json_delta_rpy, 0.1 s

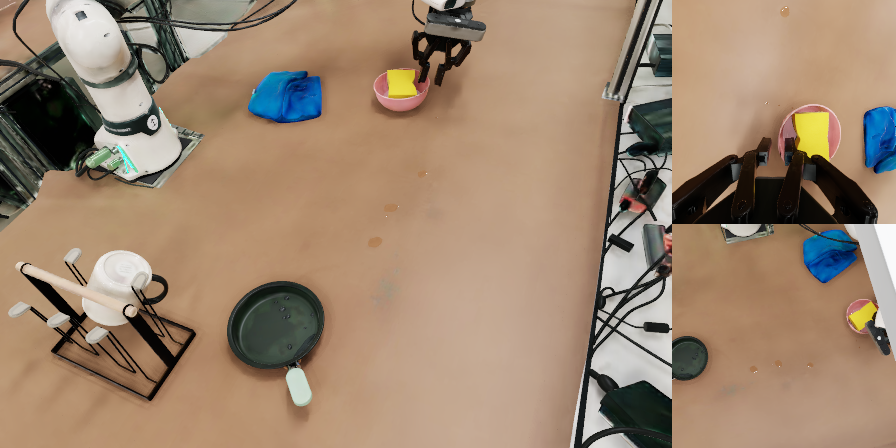R 580 388 66, -23 -10 -97, -91 -34 25, 20. Camera 867 -608 730, -35 56 -75, 91 41 -13

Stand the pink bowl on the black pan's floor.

{"arm": {"position": {"x": -0.4, "y": 0.0, "z": -1.8}, "grip": 0.32}}
